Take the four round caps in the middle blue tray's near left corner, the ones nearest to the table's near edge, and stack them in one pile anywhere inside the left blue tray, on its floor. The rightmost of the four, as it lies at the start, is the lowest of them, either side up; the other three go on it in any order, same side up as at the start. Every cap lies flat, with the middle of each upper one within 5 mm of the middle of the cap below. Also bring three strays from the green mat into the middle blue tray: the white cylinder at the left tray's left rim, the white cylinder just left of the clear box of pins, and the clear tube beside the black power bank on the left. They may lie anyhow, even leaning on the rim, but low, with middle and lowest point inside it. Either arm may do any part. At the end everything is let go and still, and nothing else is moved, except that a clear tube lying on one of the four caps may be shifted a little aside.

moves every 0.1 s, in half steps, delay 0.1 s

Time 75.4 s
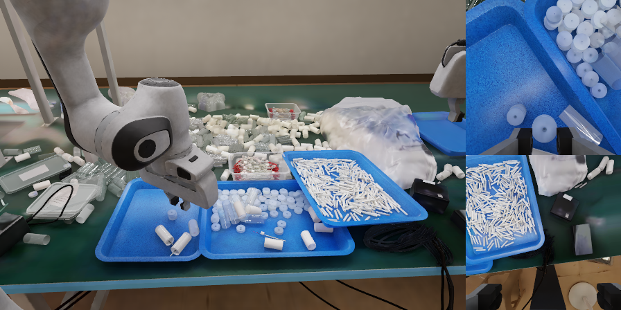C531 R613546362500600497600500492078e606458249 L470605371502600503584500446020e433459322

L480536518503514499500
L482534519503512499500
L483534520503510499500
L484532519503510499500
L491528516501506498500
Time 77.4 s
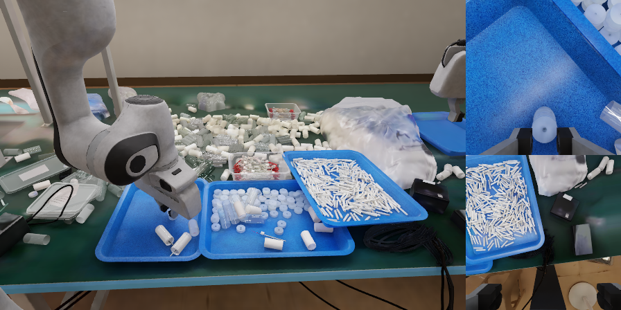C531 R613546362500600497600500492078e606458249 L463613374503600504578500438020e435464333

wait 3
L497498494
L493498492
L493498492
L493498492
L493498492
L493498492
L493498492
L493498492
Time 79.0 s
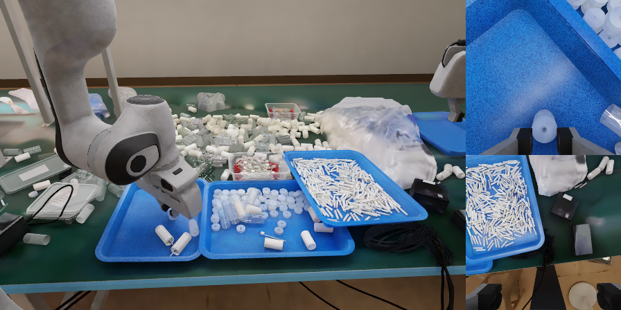C531 R613546362500600497600500492078e606458249 L464613375503600505578500437020e435465333

L493498492
L495498493
L497498494
L498498496
L499498497
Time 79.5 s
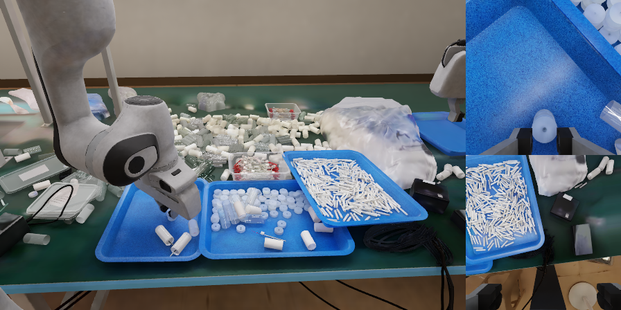C531 R613546362500600497600500492078e606458249 L463613374503600504578500437020e435464333

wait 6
L502494501
L502490501
L502490501
L502488501
L502490501
L502492504
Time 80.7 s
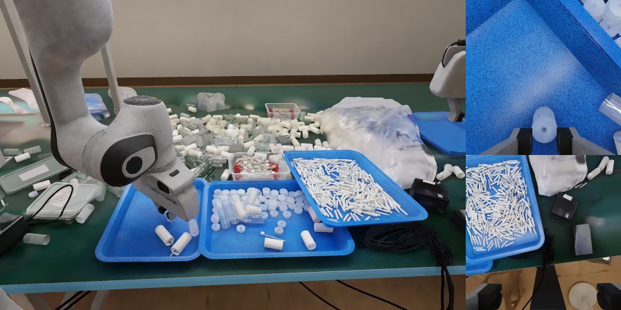C531 R613546362500600497600500492078e606458249 L462613373502600503578500437020e434464332

L504494505
L505494507
L507494508
L507494508
L507494508
L507494508
L507494508
L507494508
L505496507
L505496507
L504498505
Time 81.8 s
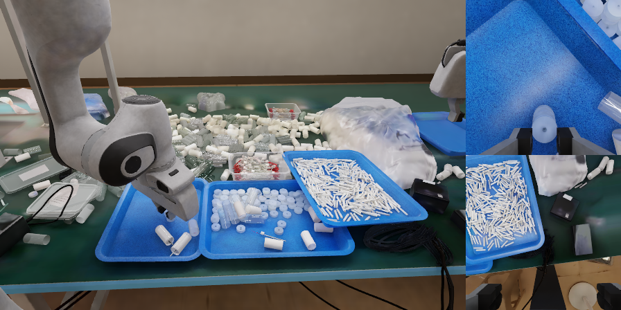C531 R613546362500600497600500492078e606458249 L462613372503600504578500437020e434463332

L502500504
L502502504
L501502503
L501502503
L501502503
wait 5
L498504499
L498504499
L498506499
L498506499
L498506499
L498506499
L498506499
L498506499
L498506499
L498506499
L498504499
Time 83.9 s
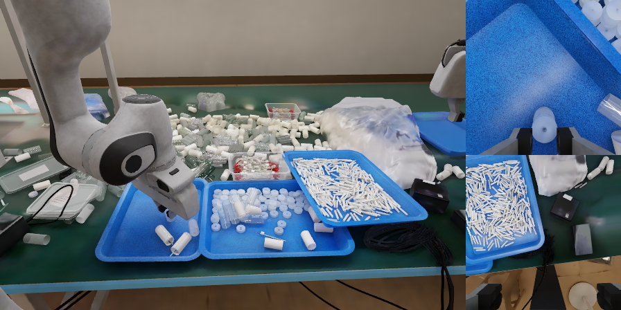C531 R613546362500600497600500492078e606458249 L462612373503600504578500437020e434463332

hold
hold
hold
hold
hold
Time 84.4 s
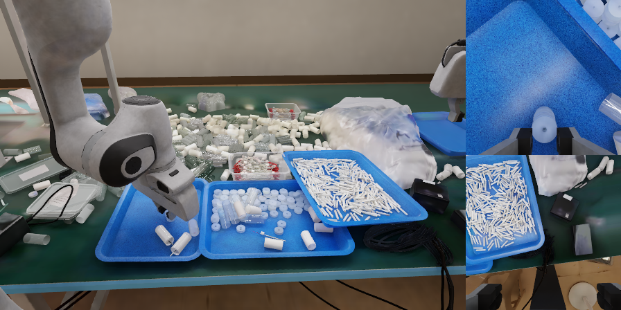C531 R613546362500600497600500492078e606458249 L462613373503600504578500437020e434464332

L500498500500502500538
L500498500500502500538
L500492500500502500526
L500488500
L506472497498504499500
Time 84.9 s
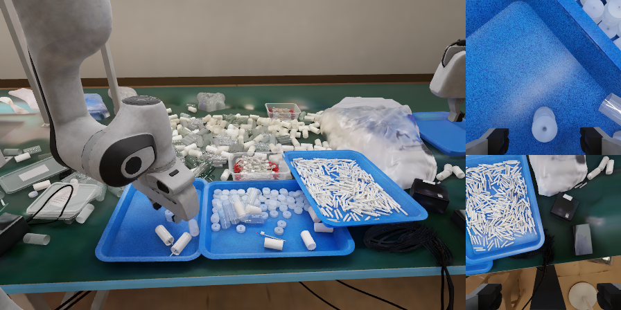C531 R613546362500600497600500492078e606458249 L462613373503600504578500437059e434464332

L512458495497506498500
L524452491490520494500
L531450486483534490500
L532454484479544485500
L531460486477546484500
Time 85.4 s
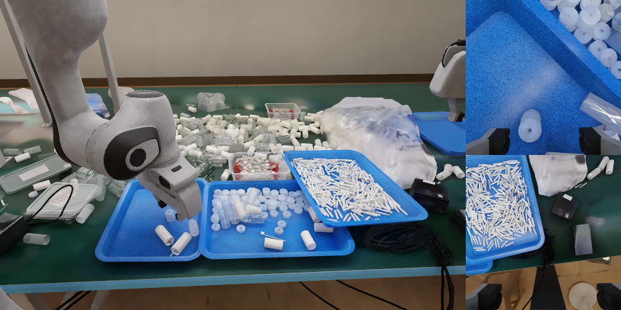C531 R613546362500600497600500492078e606458249 L466610371506600499571495430058e431462331

L531468483475548483500
L534474481475548483500
L529478482481534489500
L529480482484530488500
L529484482483528490500
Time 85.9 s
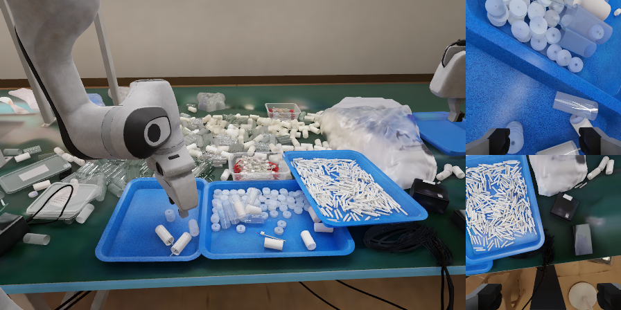C531 R613546362500600497600500492078e606458249 L470606370512598485550481415058e425461332

L528486479482528487500
L525488485483522490500
L525490485484522488500
L526492483484522488500
L529492482482524487500
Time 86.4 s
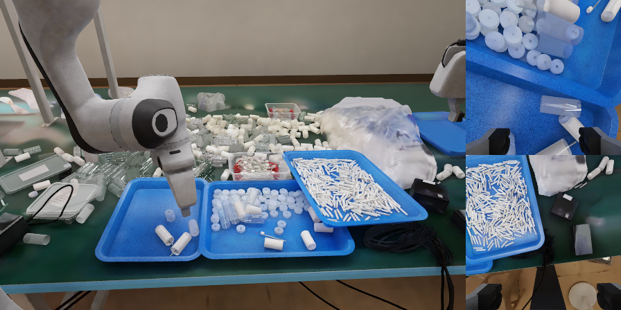C531 R613546362500600497600500492078e606458249 L473605369513596476534473410058e424461332

L529494482484520488500
L524496486484512491500
L519498488488506493500
L514498487490504494500
L513496486491502495500
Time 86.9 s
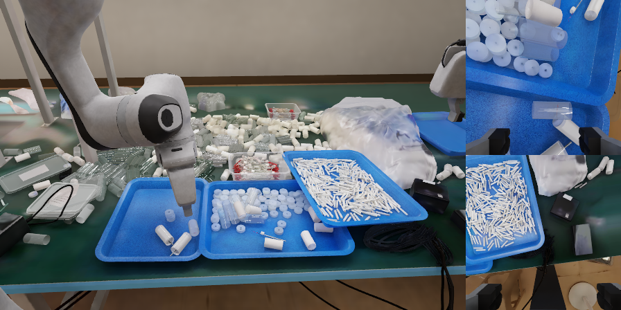C531 R613546362500600497600500492078e606458249 L476604368513595471525468408058e424461333

L513496486491502495500
L510496490494502494500
L507496495
L504498498
hold
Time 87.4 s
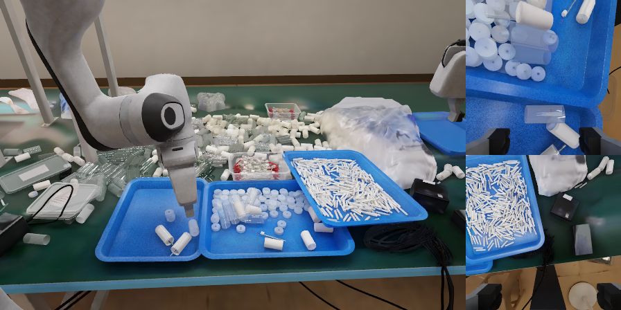C531 R613546362500600497600500492078e606458249 L477604366515593468522465409058e424461334

hold
hold
L503512495498500503500
L507522492496502507500
L507534488498502508500
L509538489499502506500
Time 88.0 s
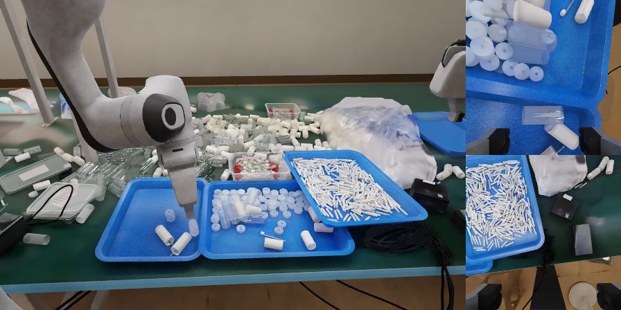C531 R613546362500600497600500492078e606458249 L477605365515593466522463410058e424462335

L505538491500502507500
L502536497505500507500
L500532500508500507500
L500530500508500507500
L500526500508502507500
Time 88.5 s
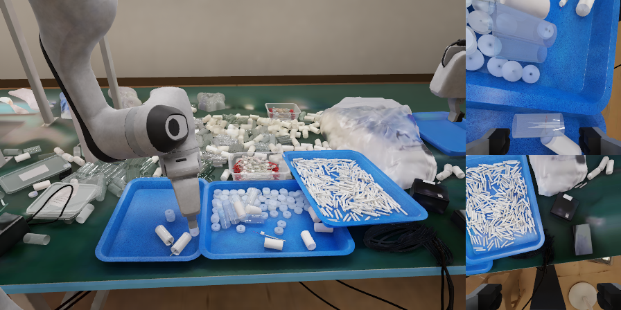C531 R613546362500600497600500492078e606458249 L479609363515592463522460411058e425465340

L500524500508502507500
L499524502508502507500
L500520504508502507500
L499514506508500507500
L499510506508500507500
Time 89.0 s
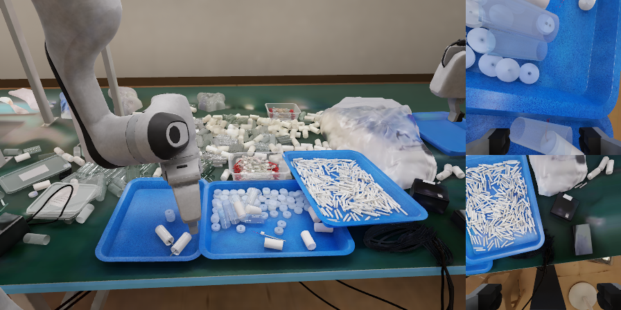C531 R613546362500600497600500492078e606458249 L479613362515592463522460411058e425467342

L498508508508500507500
L496508507508502507500
L496508507508502507500
L498506503506500506500
L500504500504500505500
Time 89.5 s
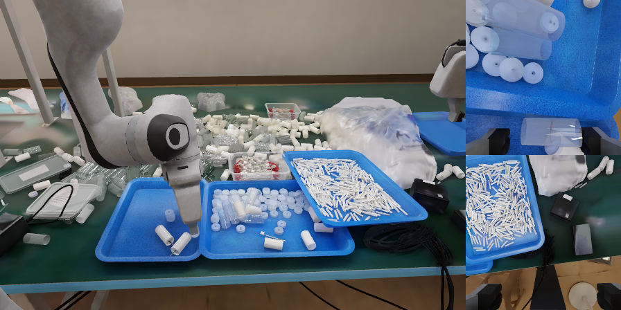C531 R613546362500600497600500492078e606458249 L479613362513593465522462410058e426467343

hold
hold
hold
hold
hold
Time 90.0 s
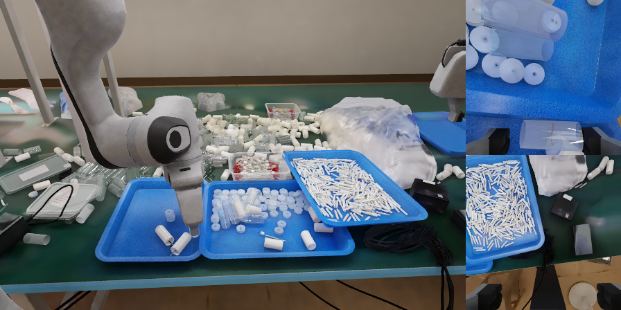C531 R613546362500600497600500492078e606458249 L479614362512593466523464410058e427468342

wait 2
L498500499500500500495
L498500499500500500495
L498500499500500500495
L498500499500500500495
L498500499500500500495
L498500499500500500495
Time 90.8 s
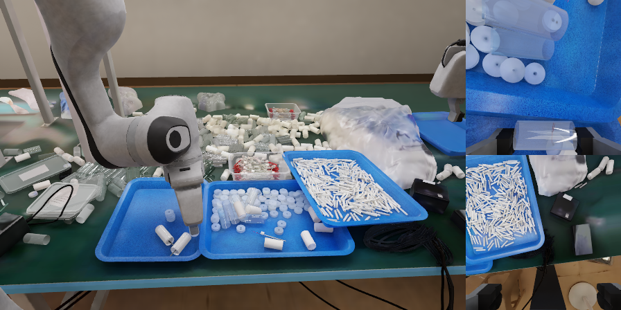C531 R613546362500600497600500492078e606458249 L479614363512593466523464410048e427468342

L498500499500500500495
L498500499500500500495
L497482505500500500509
L496464511
L510446506510504503500
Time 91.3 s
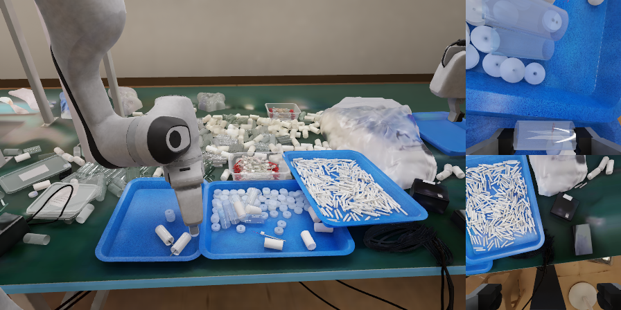C531 R613546362500600497600500492078e606458249 L479614363512593466523464410046e427467342

L528428500518506506500
L546430480529510510500
L553442464537512512500
L548458456535512511500
L548474456532510509500
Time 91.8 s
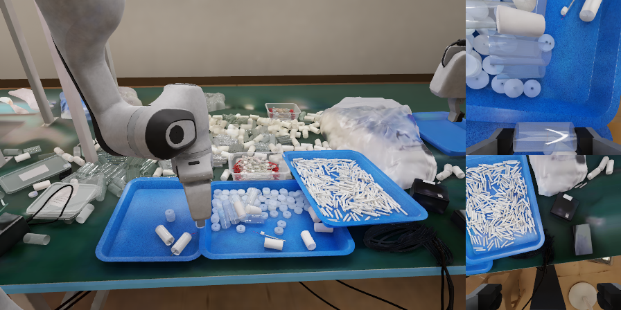C531 R613546362500600497600500492078e606458249 L484607363507597478521477405047e429464335

L535486467527508509500
L520494482524506507500
L512494491520504505500
L509494492517504503500
L505498496516502505500
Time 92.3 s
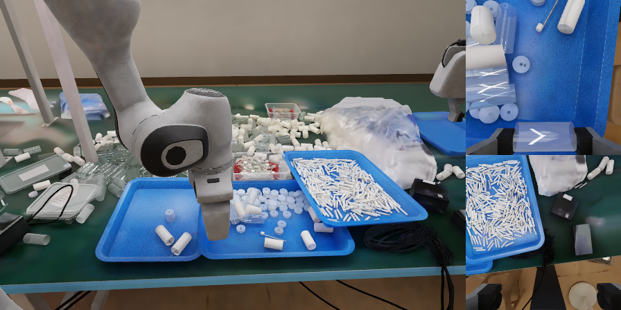C531 R613546362500600497600500492078e606458249 L492607357501600493516492402047e435463329

L502502497514502504500
L501506498514502504500
L501508498512502503500
L500506500509502501500
L502504501
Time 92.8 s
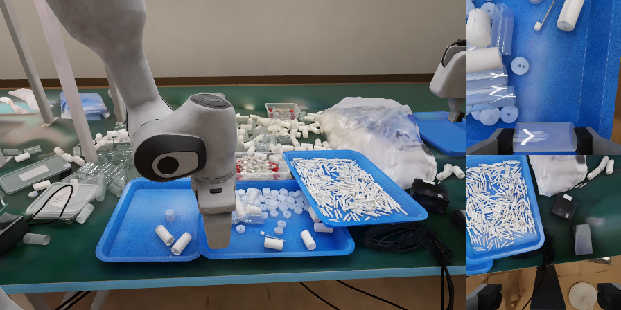C531 R613546362500600497600500492078e606458249 L492608356499600501514501401047e438463327

hold
hold
hold
hold
hold
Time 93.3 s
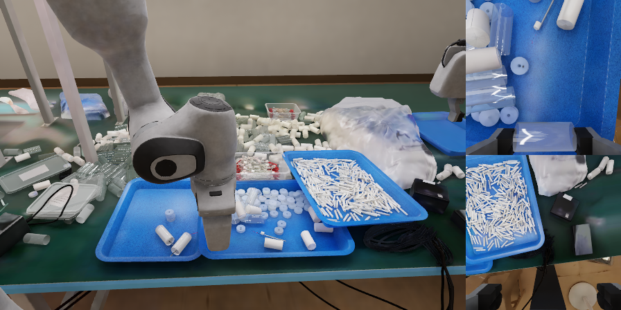C531 R613546362500600497600500492078e606458249 L492609356499600502513502401047e439463326

hold
hold
hold
hold
hold
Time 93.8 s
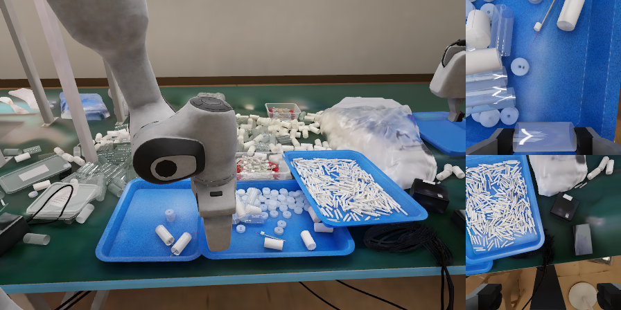C531 R613546362500600497600500492078e606458249 L492609356499600503513503401047e440463326

L500510500
L500516500
L501522498
L501524498
L503526499
L503526502
L505520503
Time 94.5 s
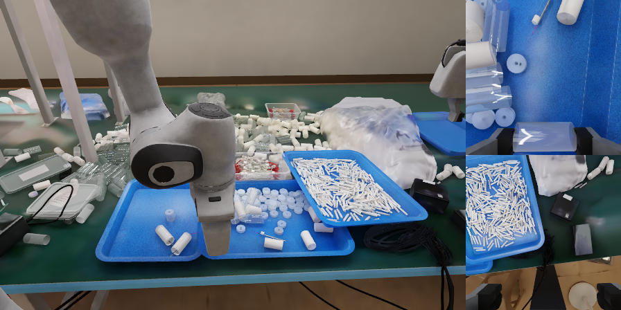C531 R613546362500600497600500492078e606458249 L492611356499600503513503401047e442465327

L509518505
L510516506
L509512508
L509510508
L509508508
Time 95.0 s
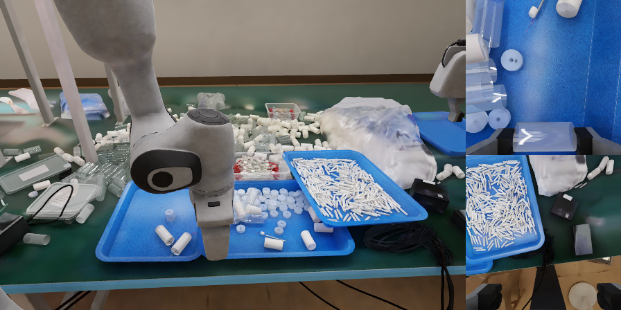C531 R613546362500600497600500492078e606458249 L491614355499600503513503401047e444466328

L509506508
L509506508
L508506507
L505504503
L503504502
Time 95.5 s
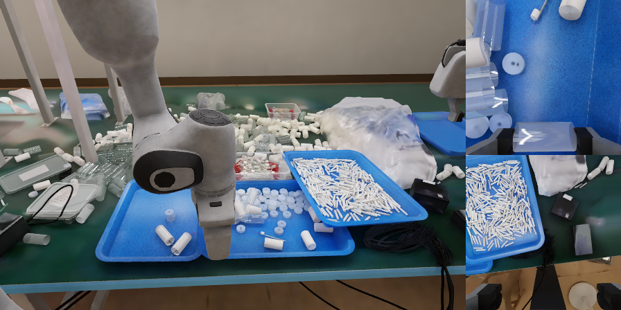C531 R613546362500600497600500492078e606458249 L492614356500600503513503401047e444467329

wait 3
L498496499
L498496499
L498496499
L498496499
L498496499
L498496499
L498496499499500502514
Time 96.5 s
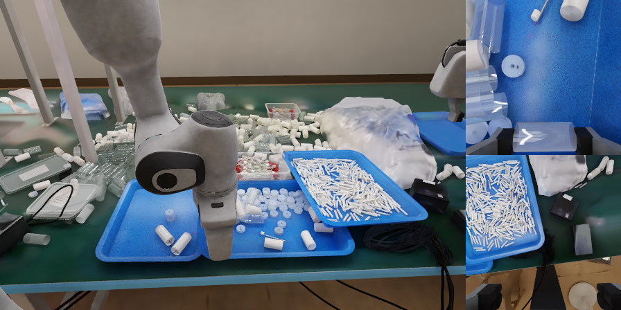C531 R613546362500600497600500492078e606458249 L493615356499600503513503401047e445468330

L498494499499500502510
L497474501500500500506
L497456501
L471442506
L443436511498502496500
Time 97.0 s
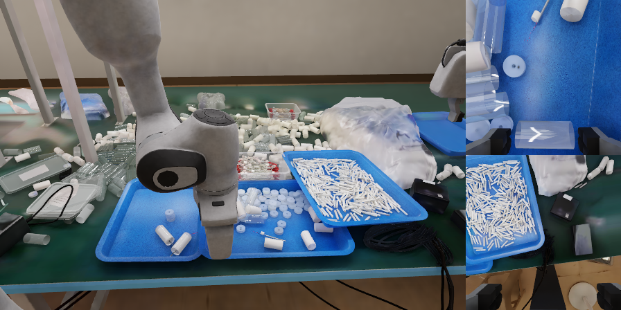C531 R613546362500600497600500492078e606458249 L493614357498600503513503401056e443466329

L429444510498504496500
L407460509497506494500
L397474507497506494500
L391484504496508491500
L417488500498506492500
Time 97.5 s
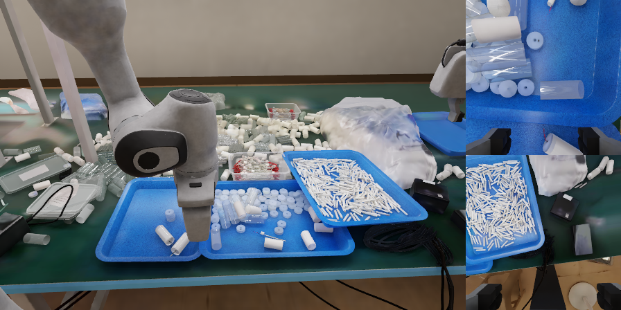C531 R613546362500600497600500492078e606458249 L482607360499600502510502401056e434461326

L416490502499506490500
L415490504501508491500
L405490508500510488500
L420490507501506491500
L414490508502506492500
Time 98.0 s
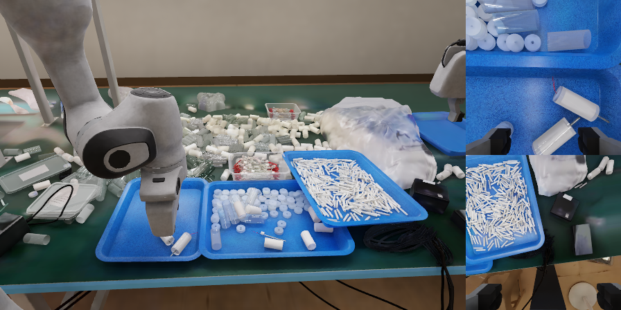C531 R613546362500600497600500492078e606458249 L467607362502600499505499400056e426459327

L412490509502506492500
L403490511503508490500
L419490508504506493500
L412492509504506493500
L407494509504508493500
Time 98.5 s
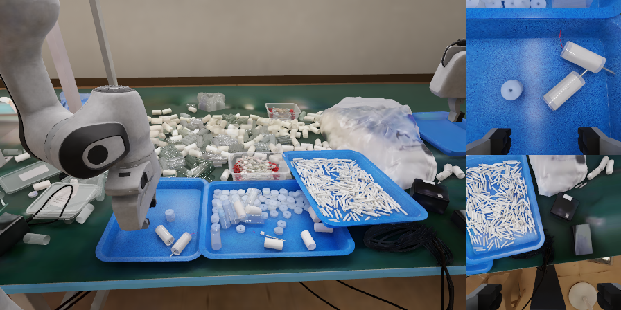C531 R613546362500600497600500492078e606458249 L453607365506600498501497400056e418458327

L400494509504508493500
L414494508506506494500
L410496503505506496500
L410496499505508496500
L403496497505508496500
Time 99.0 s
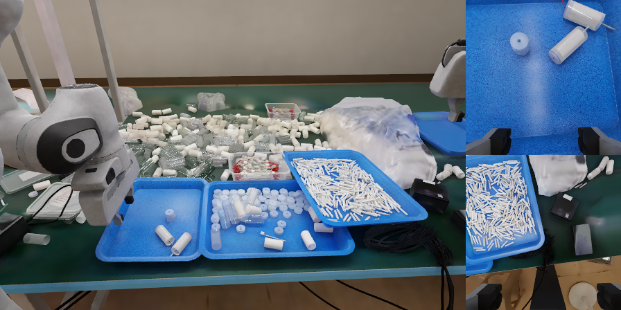C531 R613546362500600497600500492078e606458249 L440606368509599497497497400056e410457327

L417498496505506496500
L413500491505508496500e445498480
L413500486503510495500
L406500482501512494500
L426502485501508494500
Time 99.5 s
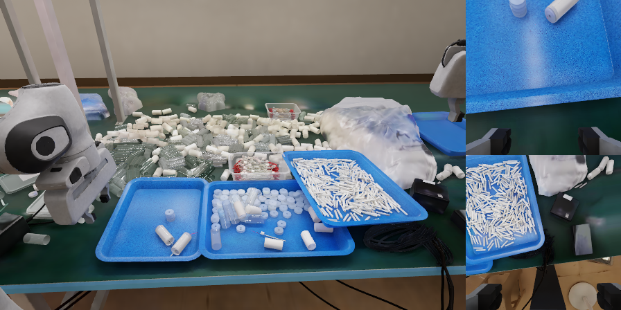C531 R613546362500600497600500492078e606458249 L423606368511599497493498400056e400457324

L426502480500508493500
L431502476501510491500
L424502472500512488500
L442502476502510489500
L442502473501508487500
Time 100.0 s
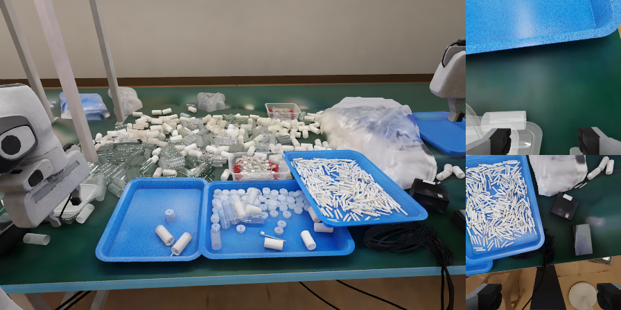C531 R613546362500600497600500492078e606458249 L406606366511599496488497401056e392456319

L449502473501508487500
L452500472501510487500
L465500480503508488500e434512455
L474500485505506487500e432514454
L481498489505504487500
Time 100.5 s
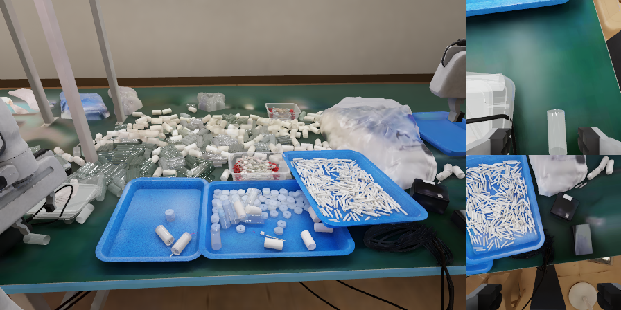C531 R613546362500600497600500492078e606458249 L395606361513599493484495401056e387457314

L482498494504502486500
L481498496503502488500
L484496500504504489500
L491496504505504491500e449516461
L493496505505504491500e450516459
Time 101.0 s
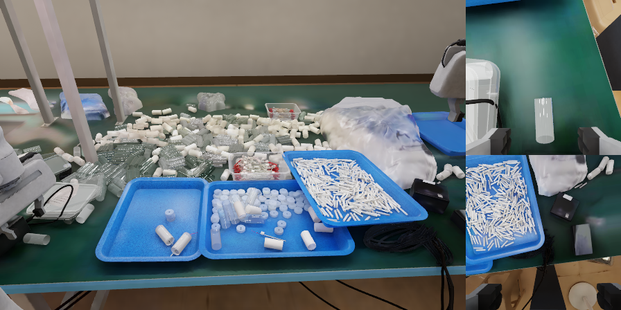C531 R613546362500600497600500492078e606458249 L390607358515599493482495402056e381458309

L493496505505502491500
L490496506506500490500
L491496504506500490500
L495496504506500490500e456518460
L499496506506500490500e458516464
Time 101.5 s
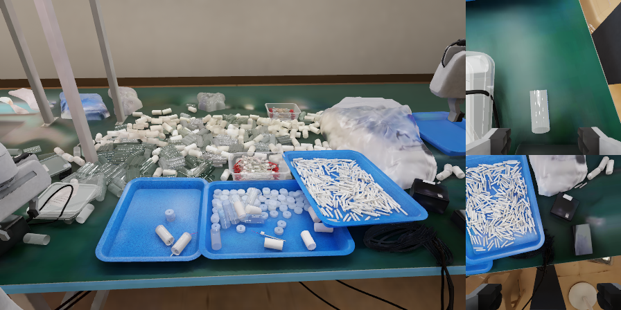C531 R613546362500600497600500492078e606458249 L387607357515599492481495402056e377459305

L502496508506500490500
L506496510505498491500
L507496508505500491500
L507498508504500493500
L505498507504500493500
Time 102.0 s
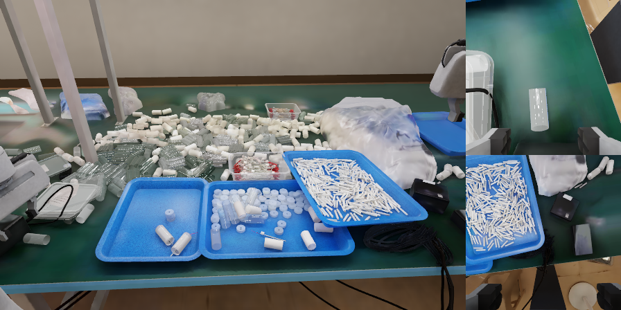C531 R613546362500600497600500492078e606458249 L387607357516598493480496402056e375459304

L503498506503500495500
hold
hold
hold
hold
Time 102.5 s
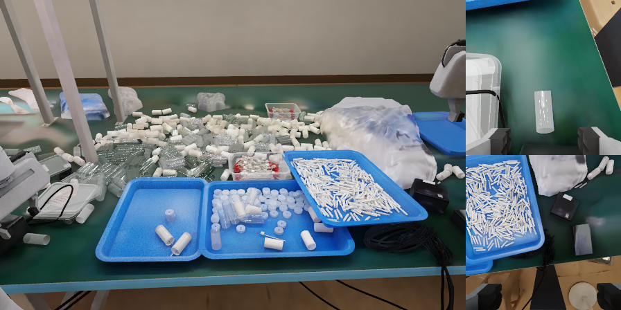C531 R613546362500600497600500492078e606458249 L387606358520598495481499402056e372461301

hold
hold
L501512498499500502475
L504526498498500503475
L505536499500500504487
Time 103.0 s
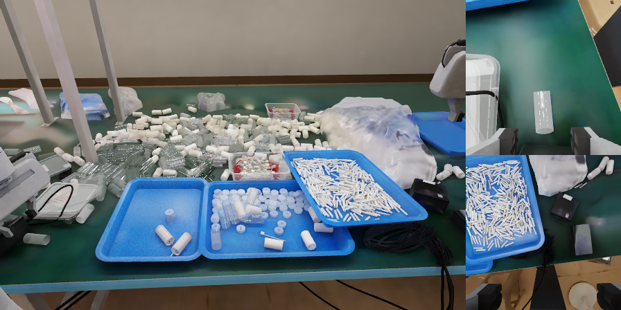C531 R613546362500600497600500492078e606458249 L387607357520598494480498402033e372461302

L509538505500500504508
L507532511e479520560
L507524516
L506520517503494502500
L507520516505494499500
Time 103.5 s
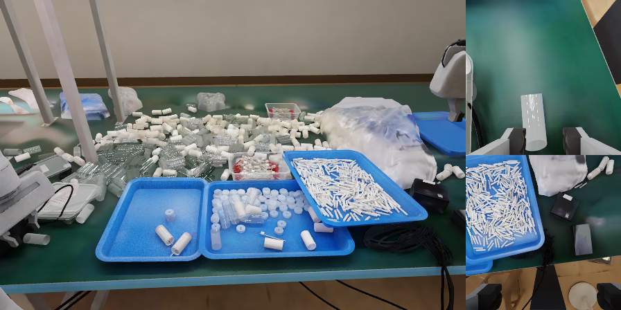C531 R613546362500600497600500492078e606458249 L388613355517598491477496403031e368464311

L509518517505494499500
L510520515504494498500
L508520509e473526523
L509518505
L508514502
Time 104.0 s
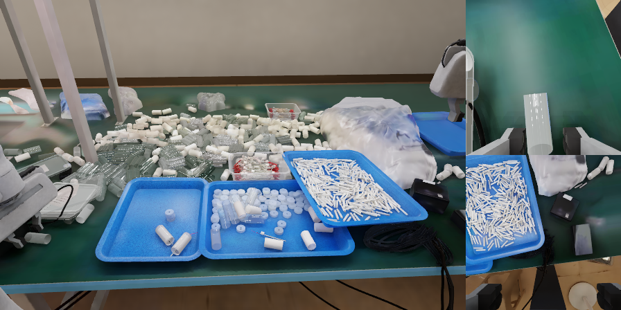C531 R613546362500600497600500492078e606458249 L388616357517598494478498403031e365467315

L507510500
L507508500
L507504504
L505502507
L502500508
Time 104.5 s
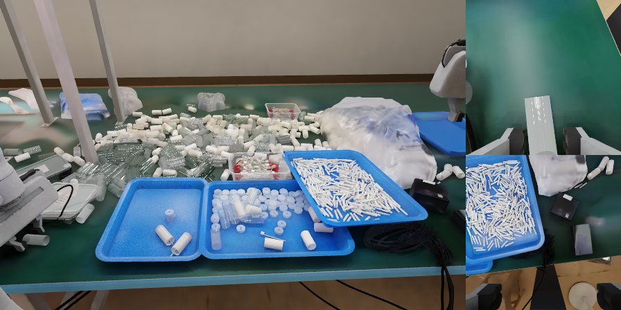C531 R613546362500600497600500492078e606458249 L389617356519598493479497402031e363469315

L501500510
L499500509
L499498506
hold
hold
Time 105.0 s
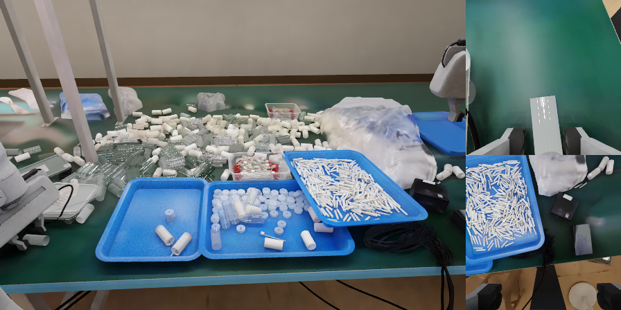C531 R613546362500600497600500492078e606458249 L389618357518598493480497402031e363469317

hold
hold
hold
hold
L499500497500500500495
L499500497500500500495
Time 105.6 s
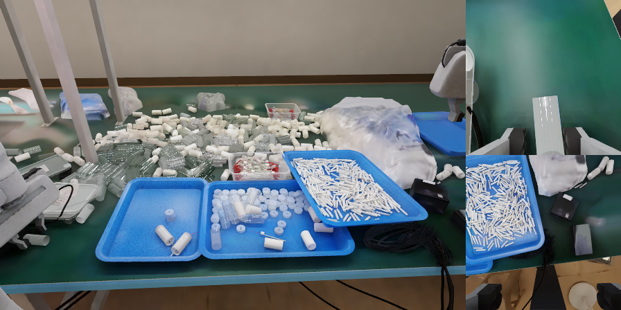C531 R613546362500600497600500492078e606458249 L389617358518598494480498402029e363469317

L499500497500500500495
L501500498500500500495
L501500498500500500495
L501500498500500500495
L501500498500500500495
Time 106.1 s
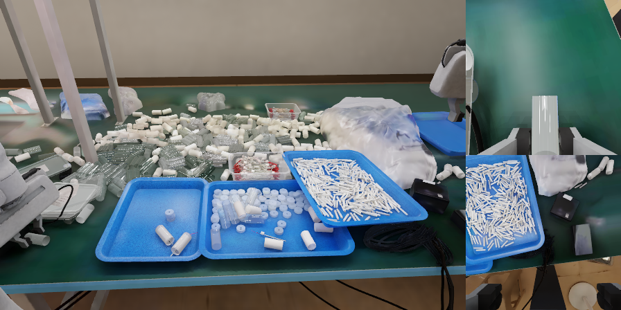C531 R613546362500600497600500492078e606458249 L389617357518598494480498402021e363469317

L501500498500500500495
L501500498500500500508
L501480498
L503462499
L521434503500504500500
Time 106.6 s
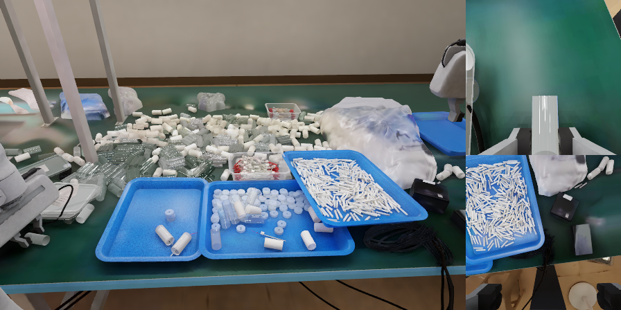C531 R613546362500600497600500492078e606458249 L390617358519598495481499402021e364468315

L532414500498508503500
L552428493495512509500e587440437
L569450489491514511500e581452473
L584470491490516510500
L567490488488512509500
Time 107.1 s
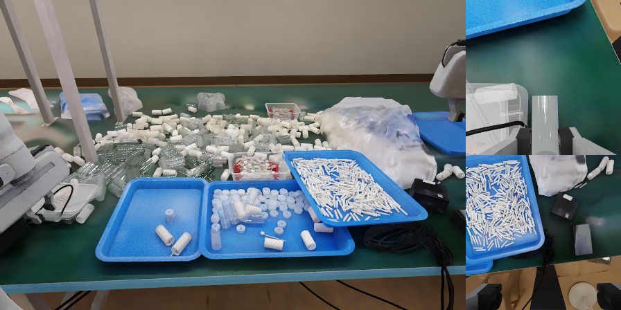C531 R613546362500600497600500492078e606458249 L399605364522598499477504403021e369463306

L567502493488510509500
L569506496488508509500
L582508499491510508500e547490571
L563508499492508509500
L563508502494508510500
